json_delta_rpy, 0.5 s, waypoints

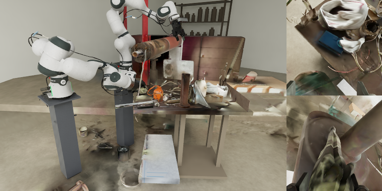R 331 185 41, -22 85 -47, 65 49 58, 63. L 352 648 386, 47 -2 -88, -1 -100 1, 89. Camera 1351 -770 505, -68 65 -35, 69 72 0

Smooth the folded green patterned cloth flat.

{"right": {"position": {"x": -11.8, "y": -13.1, "z": 2.6}, "rotation": {"roll": -0.9, "pitch": 2.0, "yaw": -0.5}, "grip": 0.70}}
